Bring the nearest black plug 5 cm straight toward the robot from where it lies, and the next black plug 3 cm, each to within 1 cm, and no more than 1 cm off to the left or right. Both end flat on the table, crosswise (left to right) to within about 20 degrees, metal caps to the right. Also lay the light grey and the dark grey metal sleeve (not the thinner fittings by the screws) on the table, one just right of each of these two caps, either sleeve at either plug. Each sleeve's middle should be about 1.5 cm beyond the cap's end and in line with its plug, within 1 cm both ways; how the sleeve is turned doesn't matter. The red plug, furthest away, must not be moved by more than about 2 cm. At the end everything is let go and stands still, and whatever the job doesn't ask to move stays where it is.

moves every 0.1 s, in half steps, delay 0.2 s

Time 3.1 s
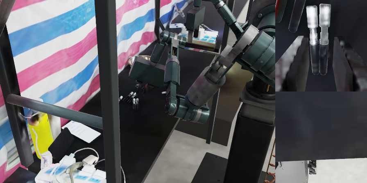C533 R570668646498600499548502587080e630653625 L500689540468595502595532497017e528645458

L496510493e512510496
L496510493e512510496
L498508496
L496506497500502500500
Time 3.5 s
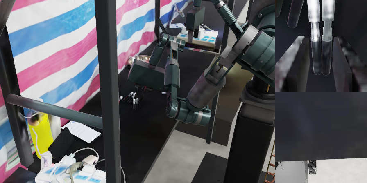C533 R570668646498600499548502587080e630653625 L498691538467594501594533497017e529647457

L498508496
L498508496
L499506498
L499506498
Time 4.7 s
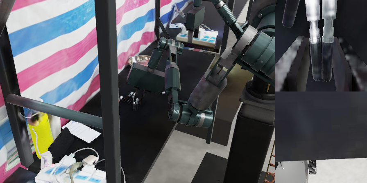C533 R570668646498600499548502587080e630653625 L497694538467595502594533497017e530649455

L497504499
L497504499
L500504500
hold
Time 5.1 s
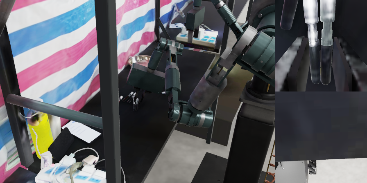C533 R570668646498600499548502587080e630653625 L497695538468595503594533497017e531649455

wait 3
L502502499
hold
L504502498
L504502498
L504504498
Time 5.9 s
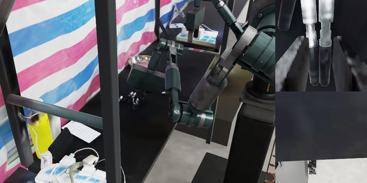C533 R570668646498600499548502587080e630653625 L497696538468595502595532496017e531649455

L503504501
L502504499
L500506500
L500506500
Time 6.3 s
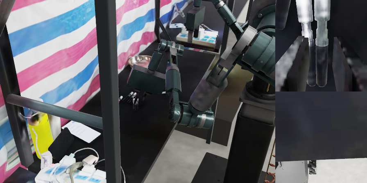C533 R570668646498600499548502587080e630653625 L498697537468595502595532496017e531649455

L502504499
L500504500
L500504500
L499504498
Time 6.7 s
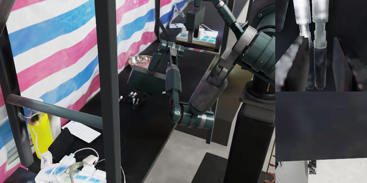C533 R570668646498600499548502587080e630653625 L498697538468595502595532496017e531650454

L499504498
L500504500
L498506501
L498506501
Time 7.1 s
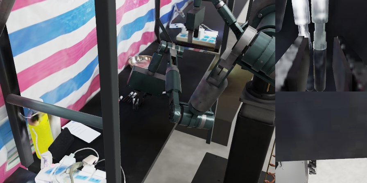C533 R570668646498600499548502587080e630653625 L498698538468595503595532496017e531650454

L500504500e510504502
L500504500e510504502
L502506499
L499506498
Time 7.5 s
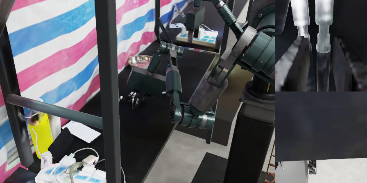C533 R570668646498600499548502587080e630653625 L497699538467594503594533497017e532650454

L500500500
L500500500
hold
hold
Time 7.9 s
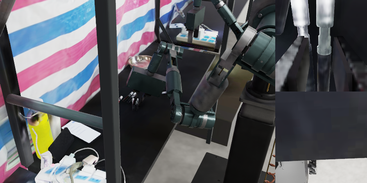C533 R570668646498600499548502587080e630653625 L497699538467594503594533497017e532650454

L502502499500500500491
L500502500500500500491
hold
hold
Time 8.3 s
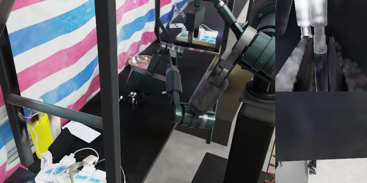C533 R570668646498600499548502587080e630653625 L496698538466594503594534497010e532650454

hold
hold
L509496495500508500500
L516492492500518500500
L518494491500520500500
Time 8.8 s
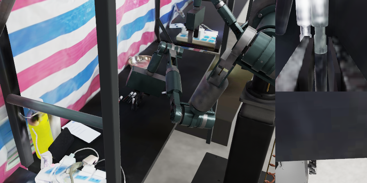C533 R570668646498600499548502587080e630653625 L497698538467594504594534496009e532650454

L518496491500518500500
L511498494500510500500
L510500493498508501500e515510494
L514498493498512501500e519514490
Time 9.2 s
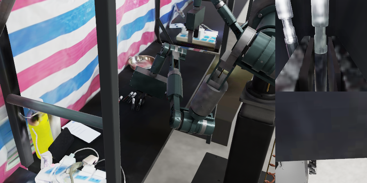C533 R570668646498600499548502587080e630653625 L500698536467594507593533483009e532652449

L515500494501512497500
L511502494501512497500
L511502494500510500500
L511502494498508501500e519512493
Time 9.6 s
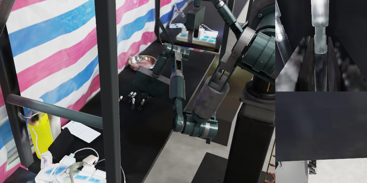C533 R570668646498600499548502587080e630653625 L502697535468594510591533475009e534654447

L511502494500508500500e522512495
L511502494502508499500
L507502496500508500500
L507504496498506501500
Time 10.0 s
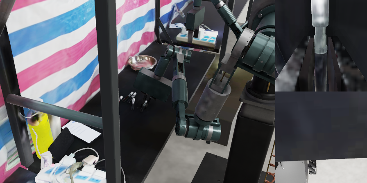C533 R570668646498600499548502587080e630653625 L505698534470595512589533469009e536656445

L507502496500506500500e519508497
L505502497500506500500e521510498
L507504496500504500500
L505502497
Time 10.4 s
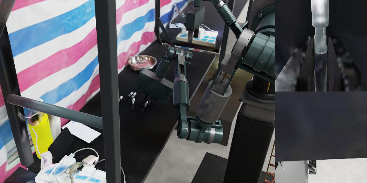C533 R570668646498600499548502587080e630653625 L506698533470594513587533464009e537657444

L504502498499504498500
L504502498
L504502498500504500500e517508498
L504504498e519508497
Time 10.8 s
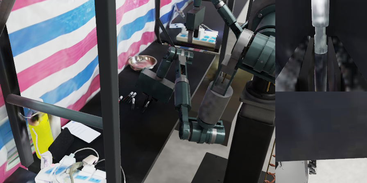C533 R570668646498600499548502587080e630653625 L507698533470595514587533462009e539658443

L505506497500504500500
L505502497
L505502497500504500500
L504504498
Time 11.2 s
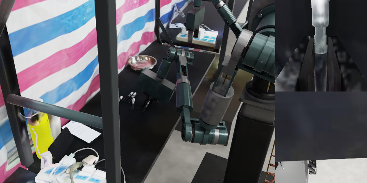C533 R570668646498600499548502587080e630653625 L507698533470594515585533460009e540659443

L504504498500504500500
L504502498e515506499
L504502498e517506502
L504504500
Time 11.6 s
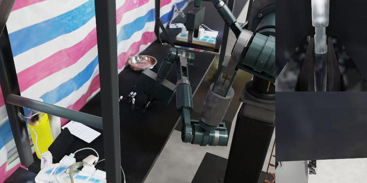C533 R570668646498600499548502587080e630653625 L508698532470594516584534457009e540659442

hold
hold
hold
L502502499500502500507
L502502499500502500507
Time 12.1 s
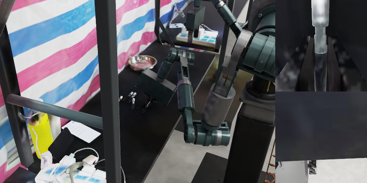C533 R570668646498600499548502587080e630653625 L508698532470594517584534457009e542660442

hold
hold
hold
hold
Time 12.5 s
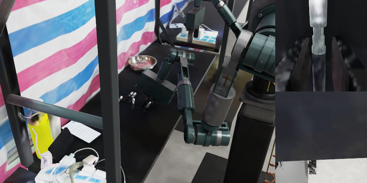C533 R570668646498600499548502587080e630653625 L508699532471594517583534456015e542660442

L504490498
L507478496
L507476496
L507476496
L504486498
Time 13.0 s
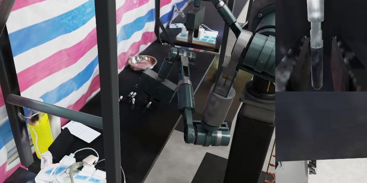C533 R570668646498600499548502587080e630653625 L509697531471594515584533456015e542660442

hold
hold
hold
L496500502500496500500e495496507
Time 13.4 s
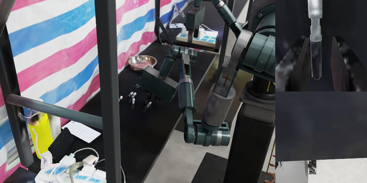C533 R570668646498600499548502587080e630653625 L510695530471594516584533456015e542659442

L487500509499486498500e484488517
L476498515499476498500e470478529
L465494520500468500500e460470537
L458492520498462501500e458464540
L456488519498460501500e458462540
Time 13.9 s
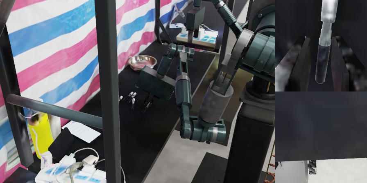C533 R570668646498600499548502587080e630653625 L507695532471595511590531468015e538657446

L458484515501462502500e462462536
L465484511502470504500e471470526
L477490508499482503500e482480516
L490496503e492492506
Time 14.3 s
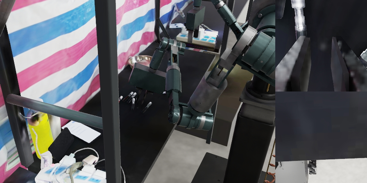C533 R570668646498600499548502587080e630653625 L499693536468595502595532495015e530649453

hold
hold
hold
hold
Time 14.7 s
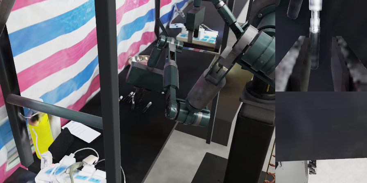C533 R570668646498600499548502587080e630653625 L497693536468595500595532500015e528647456

R500500500500500500460 L500502500
R500500500500500500460 L498504501
R500500500500500500462 L498504501500502500500
R500500500500500500475 L498504501
R500500500500500500492 L497504499
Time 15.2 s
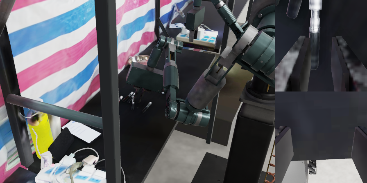C533 R570668646498600499548502587036e630653625 L497693536468595500595532500015e528647456

L498504501
L498504501
Re506498512 L498504501e511506499
Re507496514 L496504502e512506501
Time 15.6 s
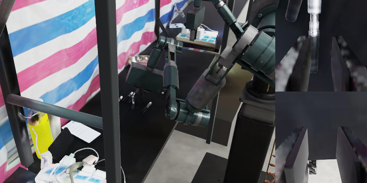C533 R570668646498600499548502587021e630653625 L497693537468595500595532500015e528647456

L498506501
L498504501500502500500
L498504501
L498504501
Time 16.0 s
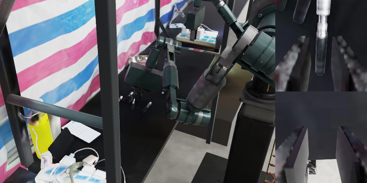C533 R571668646498600499548502588021e631653626 L495693537467594500594533500015e529647456

L498504501
L498504501
L498504501
Re507496514 L498504501500502500500
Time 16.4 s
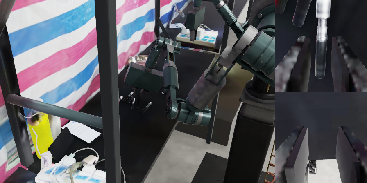C533 R571668646498600499548502588021e631653627 L494694538467594501594533500015e529647456

Re508496516 L498504501
L498506501
L498506501
L497504499
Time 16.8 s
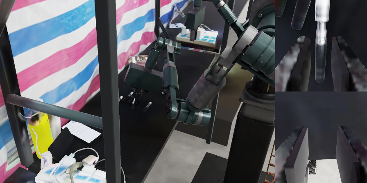C533 R571668646498600499548502587021e632653628 L494695538467594501594533499015e529647456

L497504499
L498504501
L498504501500502500500
L498504501
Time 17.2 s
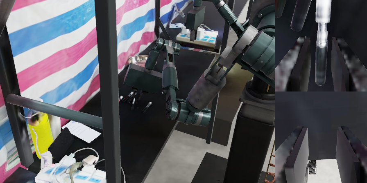C533 R571668646498600499548502588021e632653628 L494696538467594501594533499015e529647456

Re506496512 L498504501
Re507496514 L497506499
L497506499
L498504501
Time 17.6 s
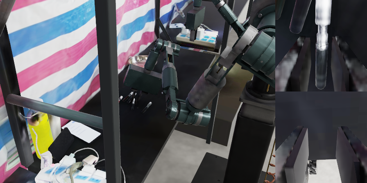C533 R570668646498600499548502588021e633652629 L493697538467594501594533498015e529647456

L500504500500502500500
L500504500
L497504499
L498504501
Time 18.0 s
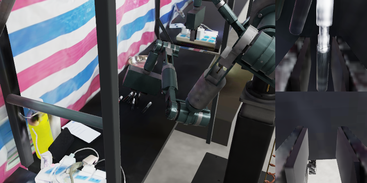C533 R571668646498600499548502588021e633652630 L493698538467594501594533498015e529647455

L498504501
Re506496512 L498506501
Re507496514 L500506500500502500500
L499504498
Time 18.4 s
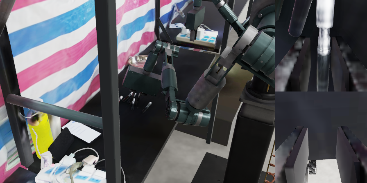C533 R570668646498600499548502588021e633652630 L493698538467594502594533497015e528647455

L497504499
L498506501e509506500
L500500500
L500500500
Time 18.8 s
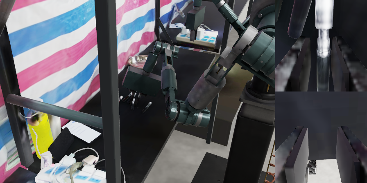C533 R571668646498600499548502588021e634652631 L492699538467594502594533496015e528648455

L499500498
L501498497
hold
hold
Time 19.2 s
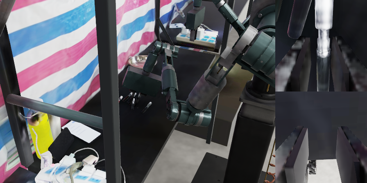C533 R571668646498600499548502588021e634652632 L492699538467594502594533496015e529648455

hold
L501500502500500500493
L500500500500500500493
hold
hold
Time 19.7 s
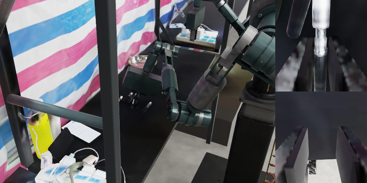C533 R571668646498600499548502588021e634652632 L492699538467594502594533496010e529648455

hold
L506494499500510500500
L512488496500520500500
L514492493500522500500
L512496494500518500500
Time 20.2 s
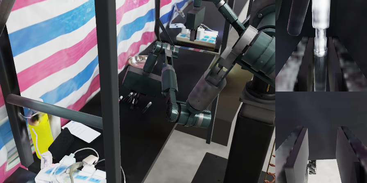C533 R571668646498600499548502588021e634652632 L493698538467594504594533492010e529648454

L511498494500514500500
L511498494500512500500e515514490
L511500494500512500500e519516490
L511502494500512500500
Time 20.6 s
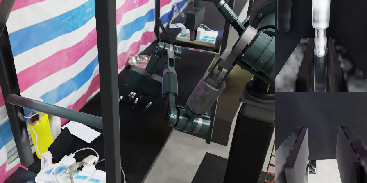C533 R571668646498600499548502588021e634652632 L495697536468594507592533479010e528650449

L509500495500510500500
L507502496500510500500
L507502496500510500500
L507502496500508500500e519512497
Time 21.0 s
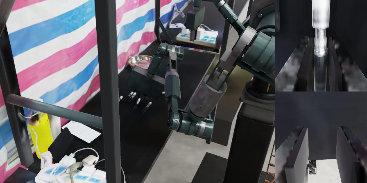C533 R571668646498600499548502588021e634652632 L497697536469594510590533472010e530652447

L505502497500506500500e522512500
L508502498499506498500
L505502497500506500500
hold
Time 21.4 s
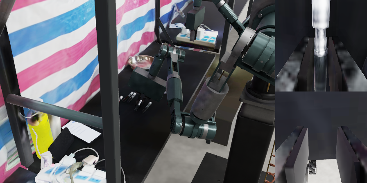C533 R571668646498600499548502588021e634652632 L499698535469594512588533466010e532654445

L504502498500504500500
L504502498500506500500e515508499
L504502498500506500500e518510500
L504506498499504498500
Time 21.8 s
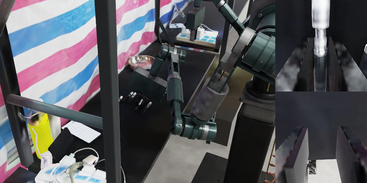C533 R571668646498600499548502588021e634652632 L500698534470594513587533463010e532654445

L504504498500506500500
L504502498500506500500
L504502498500504500500
L502502499500506500500
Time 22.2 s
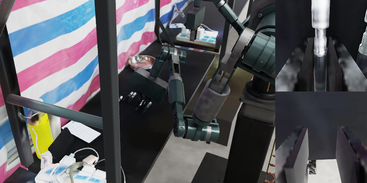C533 R571668646498600499548502588021e634652632 L500698534470594515585533459010e534656444

L504504498500506500500e515508499
Le517508502
hold
hold
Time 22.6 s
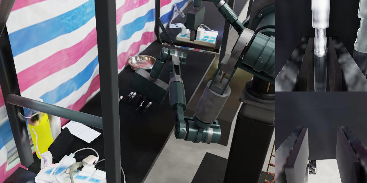C533 R571668646498600499548502588021e634652632 L501699534471594516583533456010e535656443

hold
hold
L500500500500500500508
L500500500500500500508
hold
